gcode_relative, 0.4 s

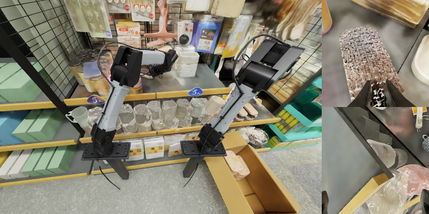R 311 -496 74, 60 22 -77, -51 -63 -58, 96. L 496 26 51, 68 50 -53, 64 -76 10, 16. Camera -246 -2 469, 69 -4 -72, -4 -100 2

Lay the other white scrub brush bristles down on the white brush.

T1 G91 G1 X7.9 Y81.3 Z50.2 A14.2 B-6.0 C-9.4 S96.5
T2 G91 G1 X-30.7 Y-6.5 Z-0.7 A-0.3 B-0.1 C0.2 S15.1
